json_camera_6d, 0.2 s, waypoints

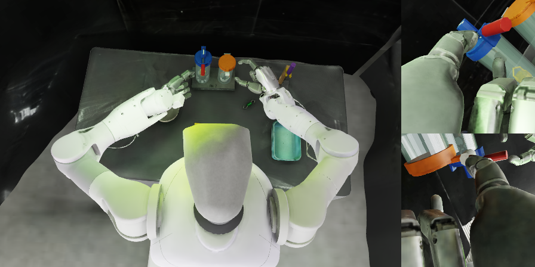R 157 -251 1244, -83 -30 48, -24 95 18, 50, tips -52 -65 201, -51 -128 201, -25 -78 96, -5 -81 91, 14 -87 81. L -30 -232 1206, 83 -55 9, 0 16 99, 32, tips -47 75 196, -47 116 197, -26 76 99, -5 79 94, 13 84 83. Camera 1285, 1 -29 -96
{"right": {"position": [0.157, -0.251, 1.244], "rotation": [0.509, -0.036, 0.860, -0.244, 0.952, 0.184], "gripper": 0.050, "thumb": [-0.052, -0.065, 0.201], "index": [-0.051, -0.128, 0.201], "middle": [-0.025, -0.078, 0.096], "ring": [-0.005, -0.081, 0.091], "little": [0.014, -0.087, 0.081]}, "left": {"position": [-0.030, -0.232, 1.206], "rotation": [0.553, 0.822, -0.136, 0.000, 0.164, 0.987], "gripper": 0.032, "thumb": [-0.047, 0.075, 0.196], "index": [-0.047, 0.116, 0.197], "middle": [-0.026, 0.076, 0.099], "ring": [-0.005, 0.079, 0.094], "little": [0.013, 0.084, 0.083]}}

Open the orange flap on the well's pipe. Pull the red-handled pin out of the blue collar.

{"right": {"position": [0.157, -0.251, 1.248], "rotation": [0.522, -0.059, 0.851, -0.228, 0.952, 0.206], "gripper": 0.049, "thumb": [-0.052, -0.065, 0.201], "index": [-0.051, -0.128, 0.201], "middle": [-0.025, -0.078, 0.096], "ring": [-0.005, -0.081, 0.091], "little": [0.014, -0.087, 0.081]}, "left": {"position": [-0.026, -0.231, 1.208], "rotation": [0.548, 0.797, -0.252, 0.050, 0.269, 0.962], "gripper": 0.032, "thumb": [-0.047, 0.075, 0.196], "index": [-0.047, 0.116, 0.197], "middle": [-0.026, 0.076, 0.099], "ring": [-0.005, 0.079, 0.094], "little": [0.013, 0.084, 0.083]}}
